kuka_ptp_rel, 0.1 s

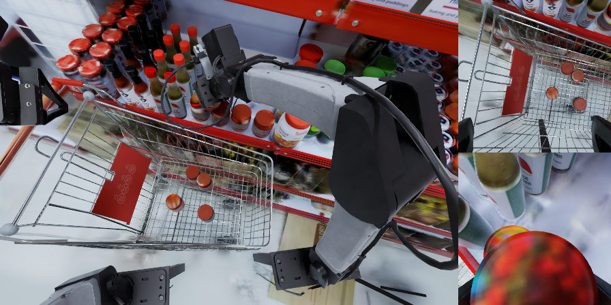R joints 25 113 84 -21 1 -1, 476 -9 123, 60 26 -75, 42 -91 2, 63. L joints 11 76 99 -83 6 12, 276 264 319, 49 -1 -87, -5 -100 -1, 87. Camera 56 6 562, 44 -10 -89, -11 -99 5

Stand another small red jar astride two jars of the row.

R: PTP_REL {A1 -0.14, A2 -0.17, A3 0.16, A4 -0.55, A5 -0.35, A6 -0.02}
R: GRIP(92.0)
L: GRIP(86.5)
